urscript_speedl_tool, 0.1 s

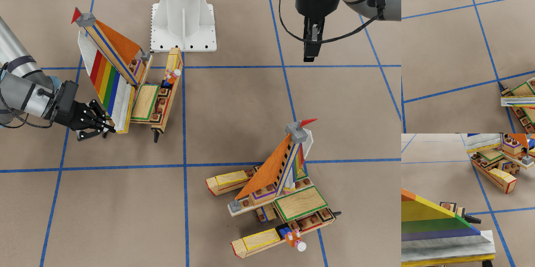R -227 697 320, 78 62 -10, -10 -3 -99, 1. L 264 437 407, 29 96 -5, -20 0 -98, 46. Camera 816, 4 91 41, 100 -5 0

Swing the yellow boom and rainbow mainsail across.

speedl(in_tool([0.096, -0.012, 0.066, 0.25, -0.04, -0.36]), a=5) # right
rq_move(255) # right
speedl(in_tool([0.000, 0.000, 0.000, 0.00, 0.00, 0.00]), a=5) # left
rq_move(120) # left
